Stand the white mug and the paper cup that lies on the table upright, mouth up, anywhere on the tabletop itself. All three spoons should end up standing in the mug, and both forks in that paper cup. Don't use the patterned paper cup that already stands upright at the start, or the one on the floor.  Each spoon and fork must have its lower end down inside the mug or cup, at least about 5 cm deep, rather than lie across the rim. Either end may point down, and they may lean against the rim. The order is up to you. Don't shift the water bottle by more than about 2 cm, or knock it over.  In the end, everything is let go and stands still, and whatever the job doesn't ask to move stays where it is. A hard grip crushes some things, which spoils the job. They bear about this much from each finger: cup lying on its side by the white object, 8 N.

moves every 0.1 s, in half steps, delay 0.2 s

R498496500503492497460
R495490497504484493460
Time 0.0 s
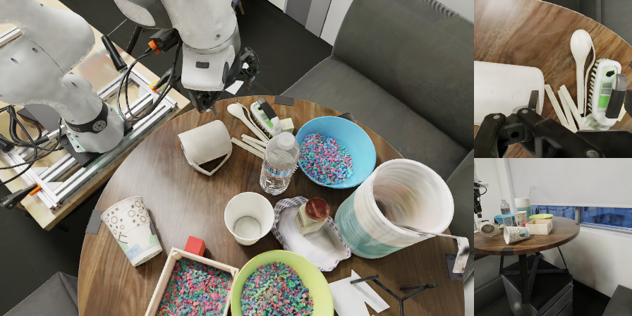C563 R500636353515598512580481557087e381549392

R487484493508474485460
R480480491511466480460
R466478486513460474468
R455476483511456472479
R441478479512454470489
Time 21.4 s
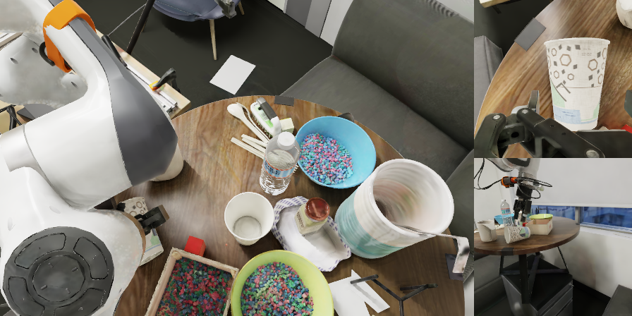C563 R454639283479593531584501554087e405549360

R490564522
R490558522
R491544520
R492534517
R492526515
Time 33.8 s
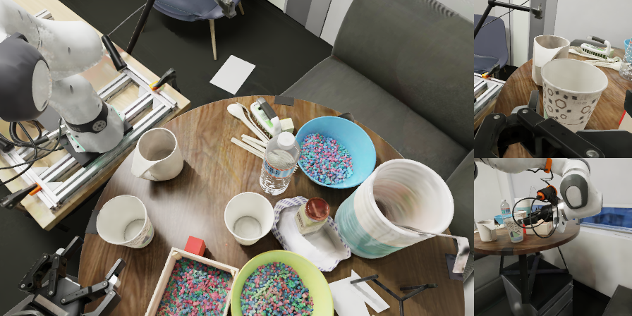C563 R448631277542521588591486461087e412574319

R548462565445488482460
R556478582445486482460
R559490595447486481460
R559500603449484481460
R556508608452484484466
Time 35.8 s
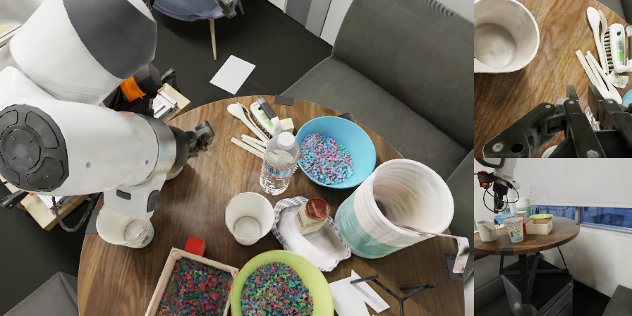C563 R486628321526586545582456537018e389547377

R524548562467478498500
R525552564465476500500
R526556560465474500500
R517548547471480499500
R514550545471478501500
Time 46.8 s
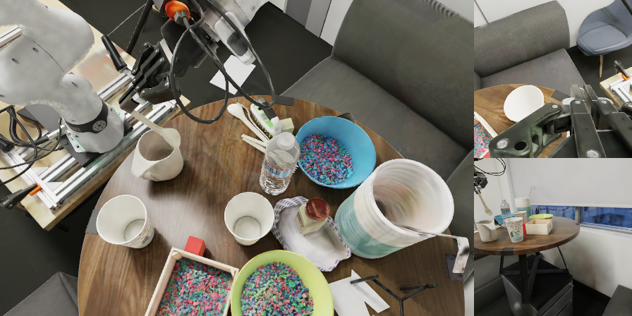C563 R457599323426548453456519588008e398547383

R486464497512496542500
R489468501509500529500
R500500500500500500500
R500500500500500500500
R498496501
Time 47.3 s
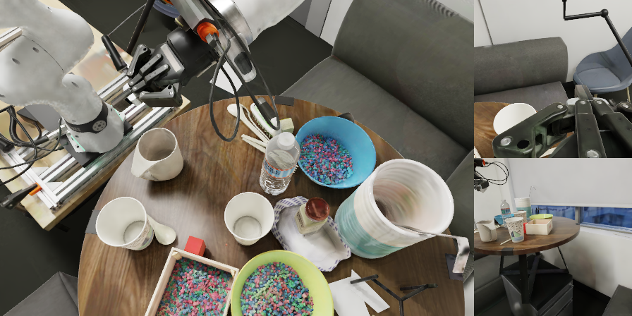C563 R456597321419531450448504586000e404547381

R493490502
R493486502
R494486501
R494484501
R496486499500506490526
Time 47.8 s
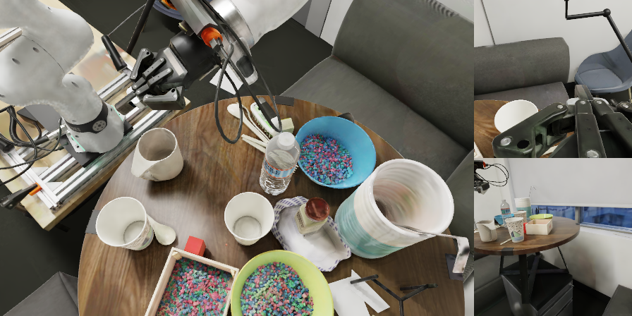C563 R457599321420531449447504585000e404547380

R497486497498510481526
R500490490500516467523
R502494484501522455513
R506504477503528447500
R512512470504530443500
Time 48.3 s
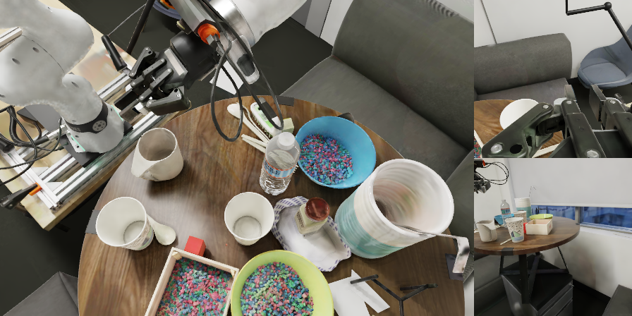C563 R457599320421535449450510586024e404547380

R517526463506534444500
R523536458505536446500
R526546453507538448500
R531554450506538450500
R526538463507530463500
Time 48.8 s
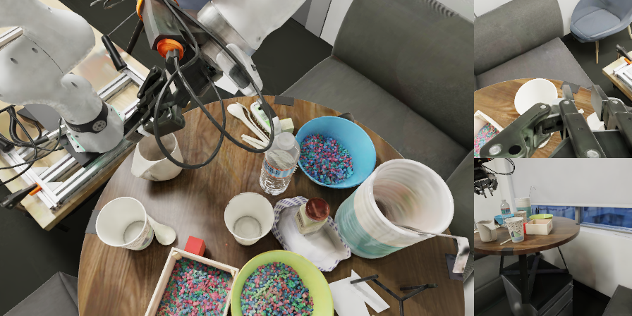C563 R461605312429559461469524592025e402547379

R528542464508530467500
R530548462508532467500
R529542468507528471500
R526548461510532469500
R527554459510534467500
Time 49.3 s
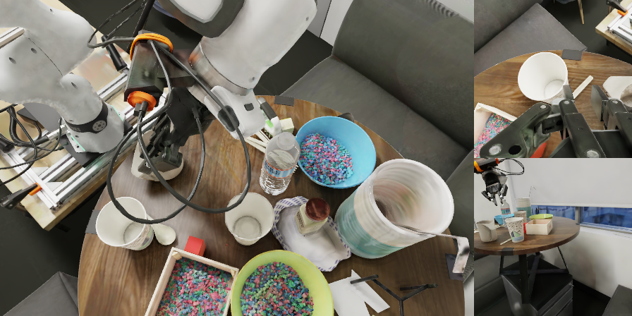C563 R465616304439574474491527596025e403547376

R526546463509530471500
R524552463511532472500
R524560463512534470500
R522550470511530474500
R515556471511534474500
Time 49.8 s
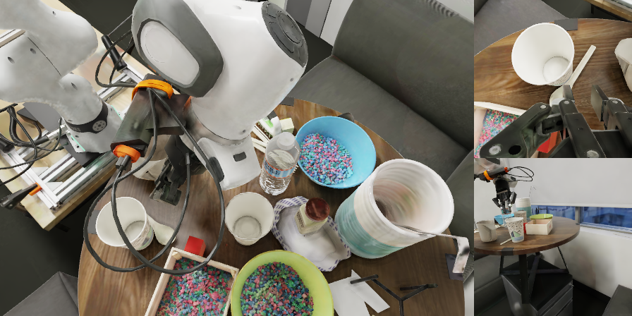C563 R469628297449585486512523597025e406548371

R513558474513534474500
R509548482512530478500
R504544484511528480500
R502538490511524482500
R503532495508522483500
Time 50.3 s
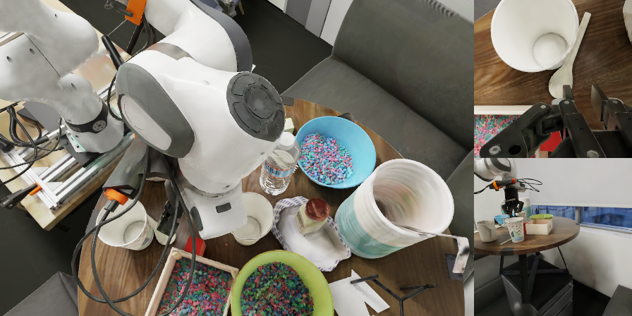C563 R471640292460591499532515593025e408549365

R501526496508520485500
R500514498507516489500
R500510498507514489500
R500508498507512489500
R500510498507512489500
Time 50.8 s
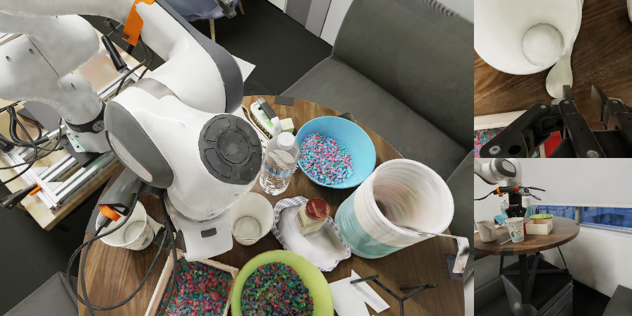C563 R472647290466594507543509590025e409549363

R499510498506512491500
R499510498506512491500
R499506498504510491500
R500500498504508493500
R500494500503506495500
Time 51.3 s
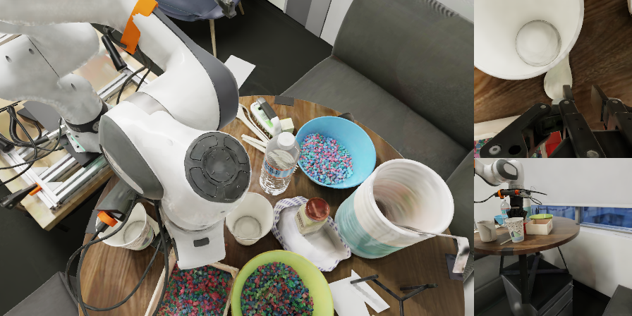C563 R472651290470595510548506588025e409550362

R500490500503506495500
R500490500503506495500
R500490500503504495500
R500490498503504495500
R500490498503504495500
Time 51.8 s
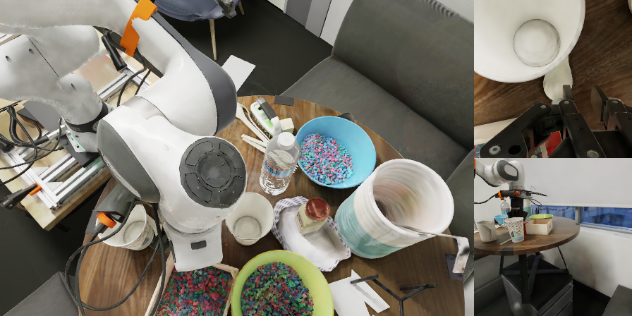C563 R471652290471595511549505587025e409550362

R500490498503504495500
R500490498503504495500
R500490498503504495500
R499490498
R499490498
R500490500
R502490500
R502490500
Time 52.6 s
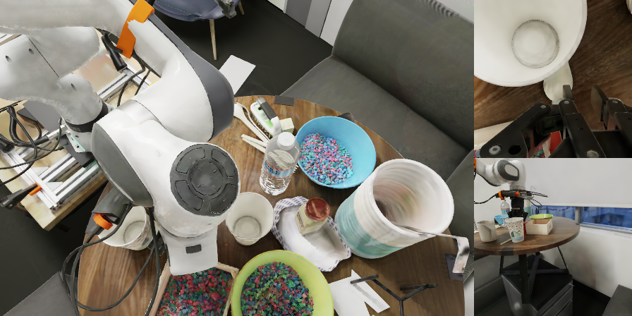C563 R471652290473595513552503586025e409550362

R502490500
R496500499
R492508500
R485522501
R479534501499500498500
R480538505
R482536508
R488526514
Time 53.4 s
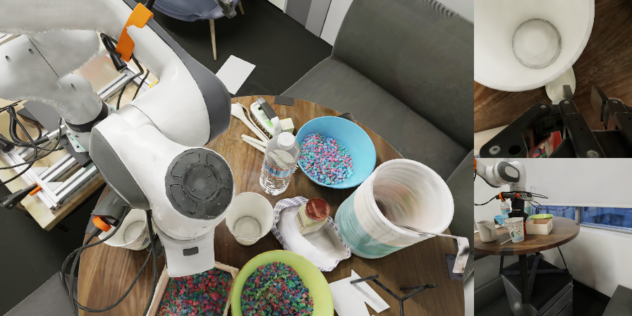C563 R470654289474596513552503585025e409550362

R494516515499498496500
R503508521499496496500
R508502527499494494500
R514498536499486494500
R520496544499480494500
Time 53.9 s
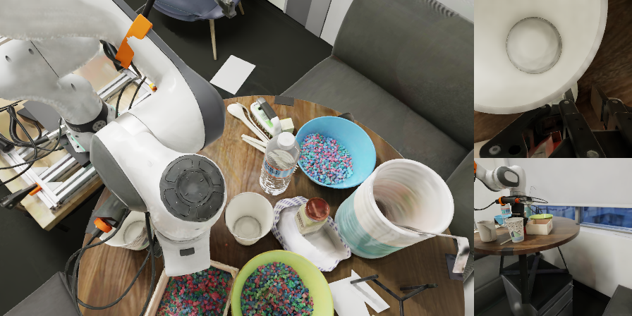C563 R470659290475596513553502585025e408550362

R525496549501474494500
R526496554501472494500
R526498552501470494500
R524498551499470494500
R521498548499470496500
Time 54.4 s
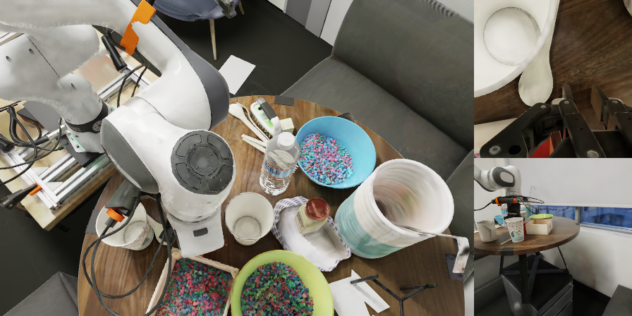C563 R474659296477597511544500590025e407549365

R519498548499472496500
R512492542499474496500
R508488535499478498500
R502480525499484498500
R498474516500490498500
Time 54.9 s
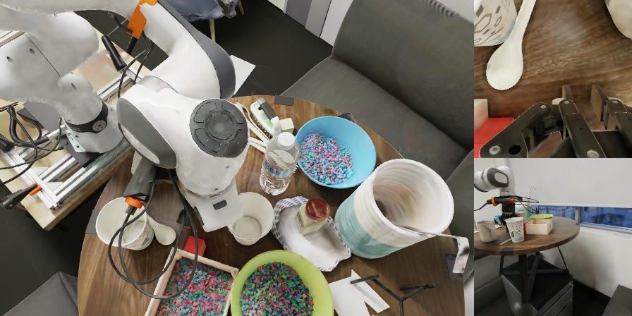C563 R479659304478597507530500595025e406548368

R485470509501490502500
R476468504502490507500
R463472499505488514500
R456474493504486517500
R454478485503486519500
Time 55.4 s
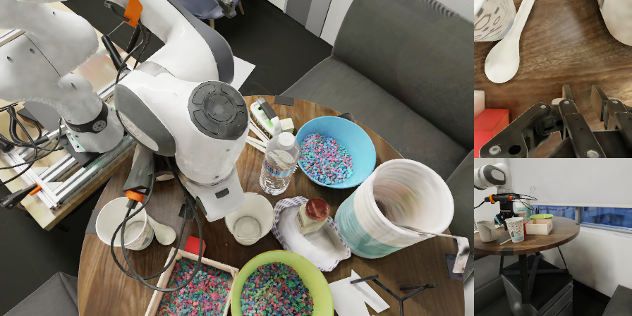C563 R479655305479598506525500597025e404548370

R457480481502486519500
R463482483502488517500
R467484484502488517500
R471486485502488515500
R471488483502488515500
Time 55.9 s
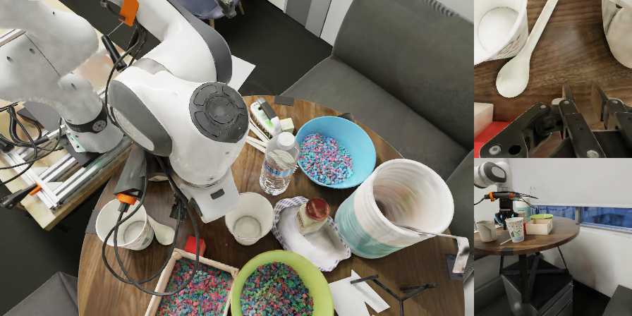C563 R473653304472596506521500598025e404548370

R473488483502490515500
R477490484503492513500
R485492486501494511500
R489492487501494511500
R490492489502494509500
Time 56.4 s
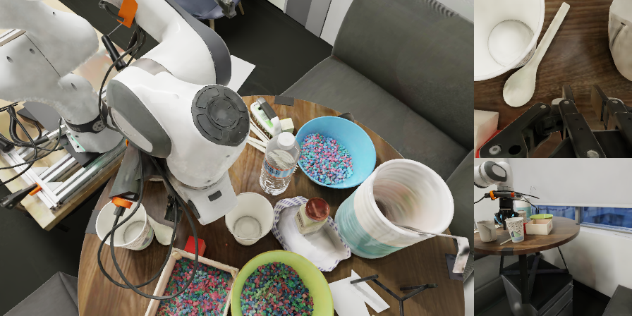C563 R470652303468594506518499598025e404548370

R490492489502494509500
R492492490500494508500
R492492490500494508500
R492492490500494508500
R492492490500494508500
R492492490500494508500
R492492490500494508500
R496494493501496506500
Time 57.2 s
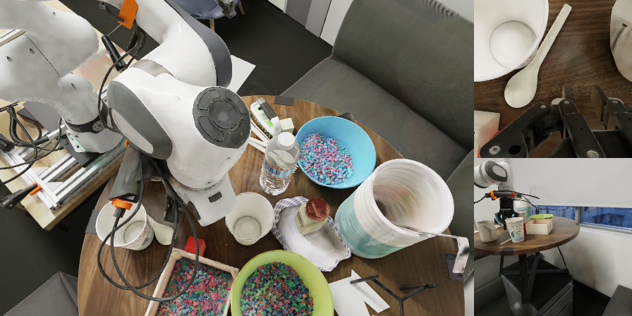C563 R470652303467594506517499599025e404548370

R499496496
hold
hold
hold
hold
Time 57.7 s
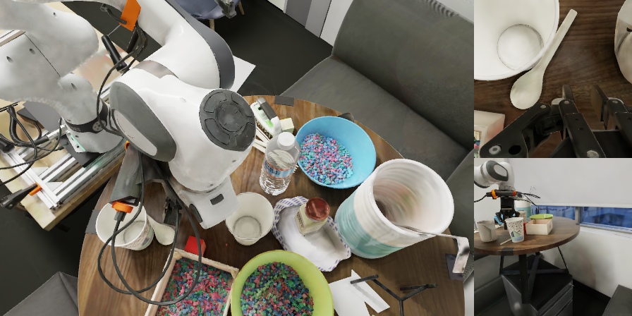C563 R469651302464593506515500599025e405548369

hold
R501500494498508500500
R503502486499518498500
R506502475495532495500
R508504467496546493500
R510508461495552488500
R514510460495554486500
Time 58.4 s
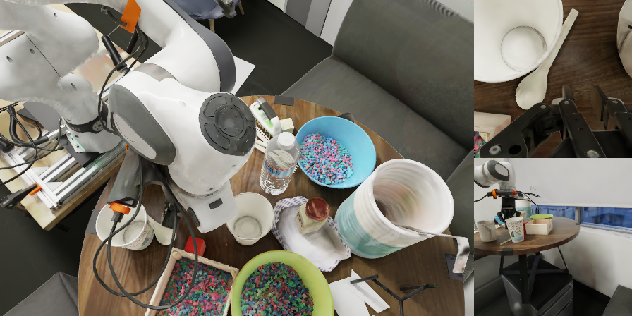C563 R469651299464593506521501598025e406548368

R512518460497548489500
R512524462497540489500
R510530469496530491500
R508534477498520491500
R507530487498514491500
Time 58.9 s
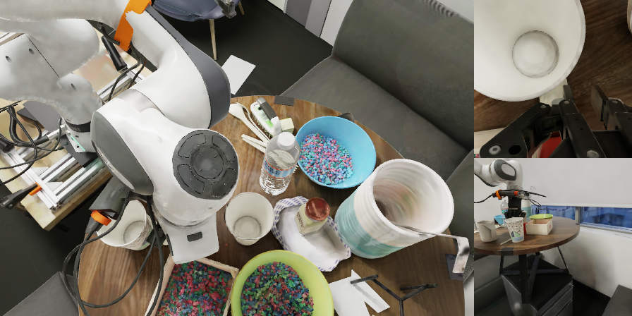C563 R468652292469594512544503590025e407549364

R508526494500512492500
R505526497500510492500
R504526501498510493500
R504522501498510493500
R501524504498510493500
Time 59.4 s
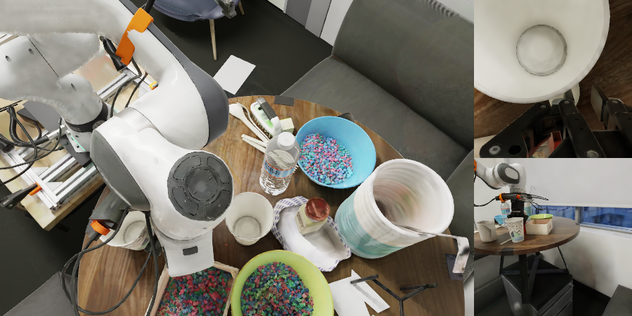C563 R468656290470595513548503588025e409550361

R499524504498508493500
R499522504498508493500
R499518504498508493500
R500516502498508493500
R501514502498508493500
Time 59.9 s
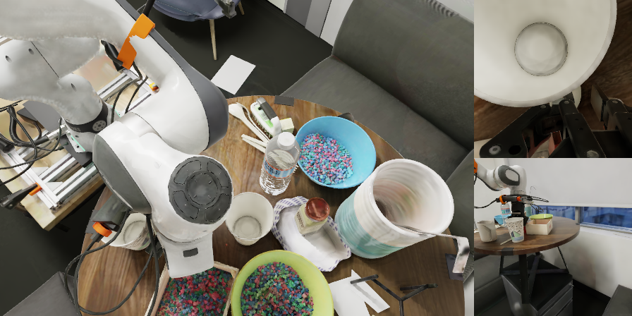C563 R468658290471595513548503588025e409550361

R501512502498508493500
R501512502498508493500
R501512502498508493500
R501512502498508493500
R501512502498508493500
R501510504499508494500
R499504506499506496500
R499500506
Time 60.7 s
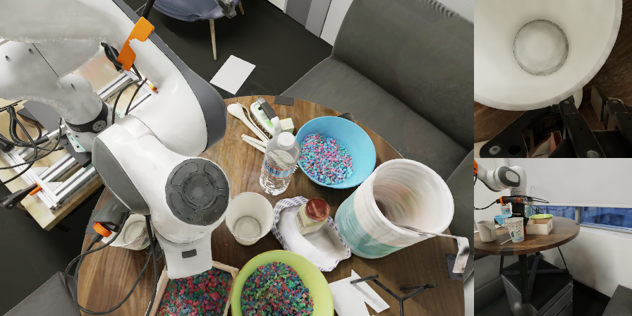C563 R468659290472595513550503587025e409550361

R499496506
R499494506
R499494506
R499494506
R499494506
R499494504
R499496504
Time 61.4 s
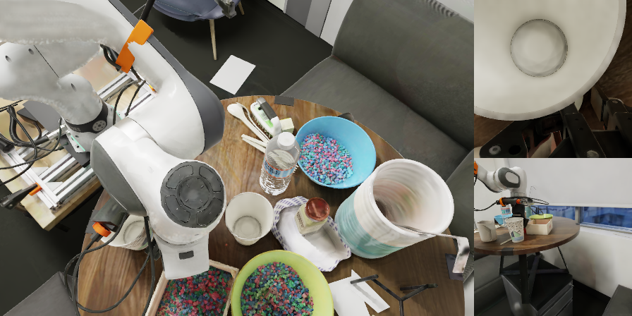C563 R468660290473595513551502586025e409550361

hold
hold
hold
hold
hold
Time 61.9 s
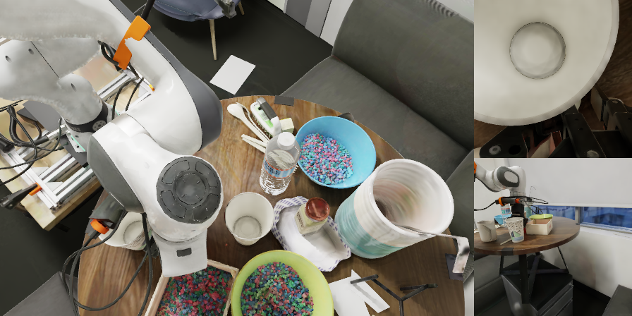C563 R468660290474596513552502586025e408549362

R502502499
R504504499
R506506501
R508510502
R511510507500500498500
R516508512501498496500
R520506519499494496500
R524504529499490496500
R530502538499482494500
R532500545501476494500
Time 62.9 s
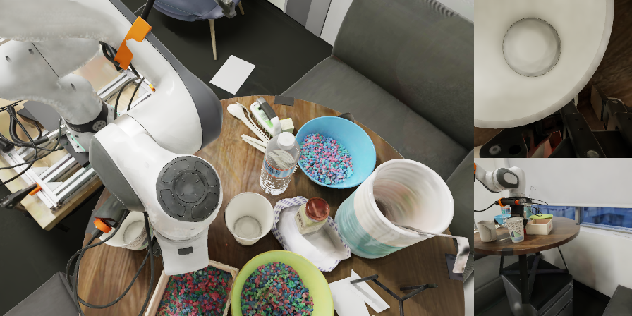C563 R469661291476596513552502586025e408549362

R533500549501470494500
R530500546501468494500
R522500536501474496500
R517500531501478496500
R514500526500480498500
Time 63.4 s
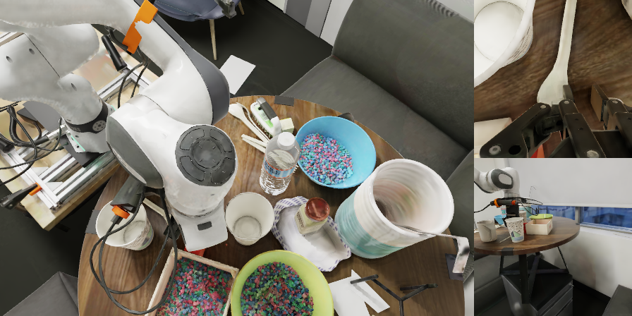C563 R475661298478597510541500591025e407549365

R515500524500480498500
R515500524500480498500
R510500517500484498500
R508500516500484498500
R509500515502484499500
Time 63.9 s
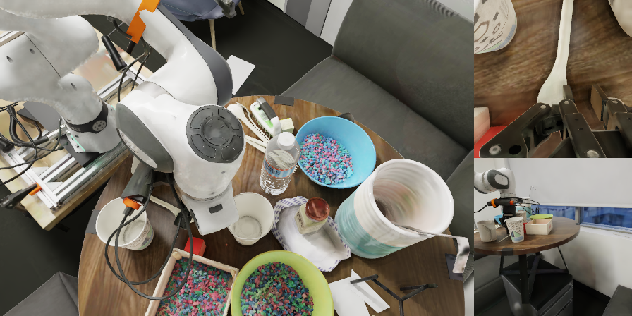C563 R478661303478597507533500594025e406548367

R510500517502484499500
R510500517500484498500
R509500515500488500500
R506500510500490500500
R502498507502492500500
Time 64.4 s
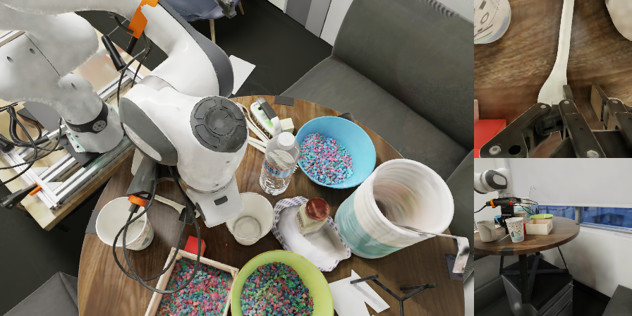C563 R479661305479598506528500596025e406548368

R501498502502492500500
R501498502502492500500
R501498502502492500500
R501498502502492500500
R501498502502494500500
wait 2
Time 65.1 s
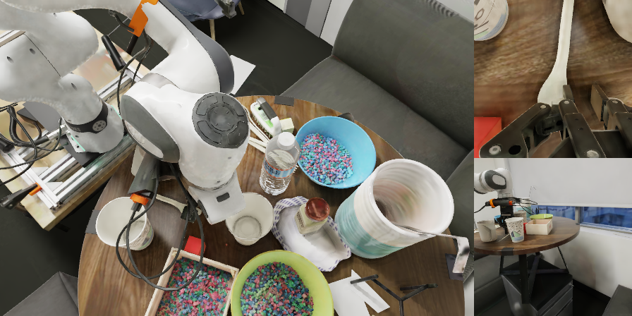C563 R480661306479598506526500596025e406548369

hold
hold
hold
R501494502
R501490502
R501482502
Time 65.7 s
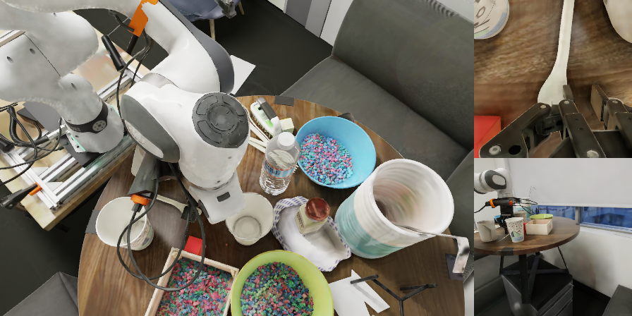C563 R480661306479598506525499597025e406548369

R500474502
R492466498501502504500
R486460497502506507500
R474464489505512512500
R467472484506516516500
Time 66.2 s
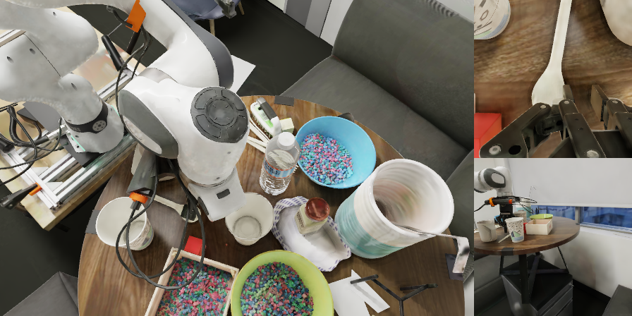C563 R479659306479598506524500597025e405548369

R464480479506518518500
R469488476504518516500
R475492475502518515500
R479496476502516515500
R481498477502516515500
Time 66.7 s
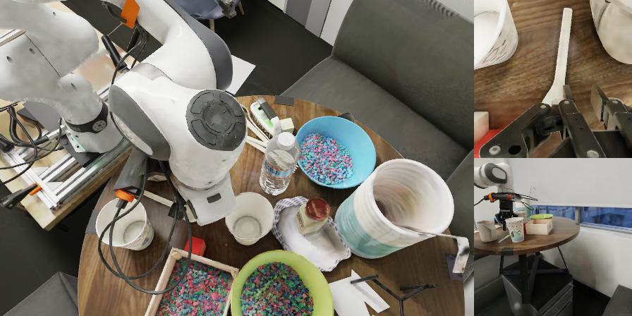C563 R474654305473596510530498595025e404548369

R481498475502514515500
R480498474501514515500
R483496475501512515500
R489496477499510512500
R493496480498506510500
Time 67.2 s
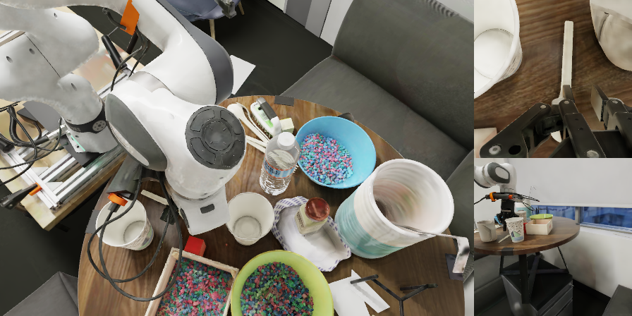C563 R471654305470594515536497593025e405548368

R495498480496506509500
R495498480496506509500
R495498480496506509500
R494498482498504508500
R494498482498504508500
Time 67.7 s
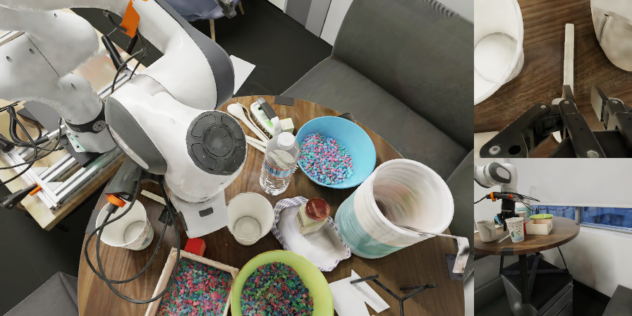C563 R470654304469594516537497593025e406548367

R494498482498504508500
R494498482498504508500
R494498482498504508500
R494498482498504508500
R496500483498504508500
R499500487499504506500
R500500492
R501500496
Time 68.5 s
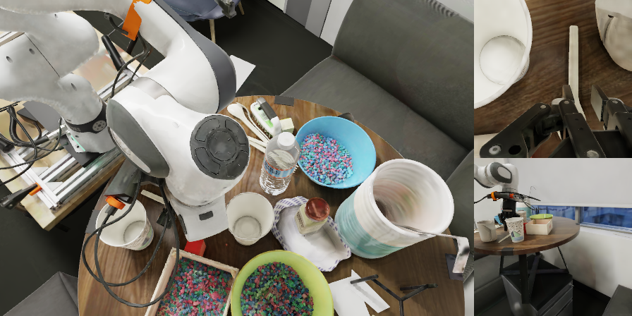C563 R470653303467593515538498592025e407549366

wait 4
R496508499498500500500
R494518501
R494518501
R493524502497500497500
R491528504
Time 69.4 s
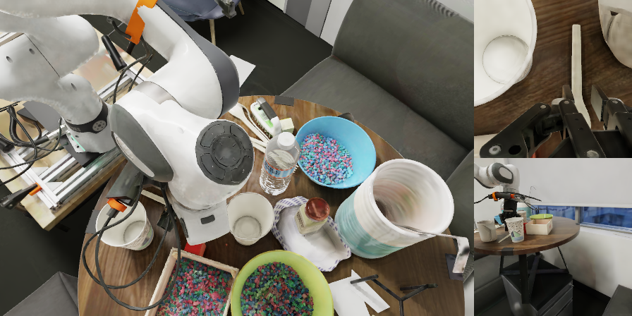C563 R470654302466593516539499592025e408549365

R491530504495498495500
R491530504495498495500
R491530504495498495500
R491528504497500495500
R493524502497500495500
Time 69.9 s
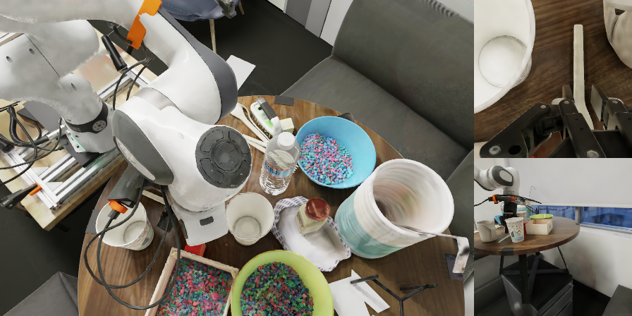C563 R469657302465592515539499592025e408549364

R496518501497500495500
R498514501495500495500
R498512501495500495500
R498512501495500495500
R498512501497498495500
